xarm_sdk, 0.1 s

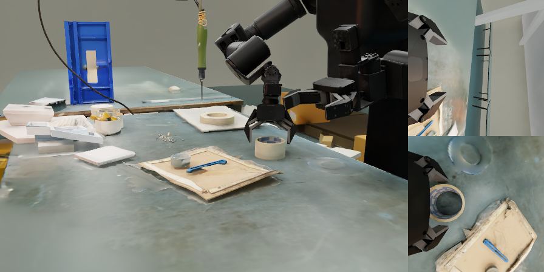R 301 56 27, 15 31 -94, 90 -44 0, 103. L 429 400 201, 95 19 -25, 19 -98 1, 107. Camera 860 1074 346, -32 -91 -24, -94 33 0
right.set_servo_cartesian([300.6, 56.4, 26.7, 180.0, -20.0, 64.0])
right.set_gripper_position(821)
left.set_servo_cartesian([428.7, 399.7, 200.6, 177.7, -75.5, 13.4])
left.set_gripper_position(850)

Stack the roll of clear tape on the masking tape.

right.set_servo_cartesian([299.3, 59.1, 19.9, 180.0, -20.1, 64.1])
right.set_gripper_position(793)
